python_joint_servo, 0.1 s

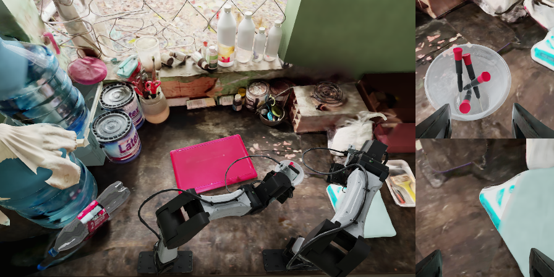R joints -39 76 71 -63 0 -15, 229 -414 203, 29 -23 -93, -42 -90 9, 70. L joints -66 105 67 6 -14 -11, 251 -226 160, 56 -65 -52, -75 -67 3, 52. Camera -115 49 984, 57 2 -82, -1 -100 -3
right.servo_j([-0.681, 1.320, 1.237, -1.105, -0.003, -0.258])
right.gripper.move(0.070)
left.servo_j([-1.143, 1.830, 1.165, 0.100, -0.241, -0.188])
left.gripper.move(0.052)

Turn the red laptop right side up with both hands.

left.servo_j([-1.213, 1.748, 0.983, 0.268, -0.390, -0.224])
left.gripper.move(0.053)
